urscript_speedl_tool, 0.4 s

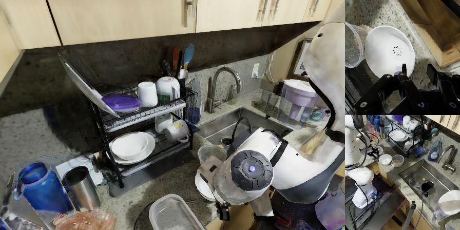R 143 547 345, 3 91 42, -6 42 -90, 44. Camera 803, -1 52 85, 100 2 0

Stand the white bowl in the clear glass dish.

speedl(in_tool([-0.002, -0.005, 0.073, 0.01, 0.00, -0.01]), a=5)
rq_move(146)
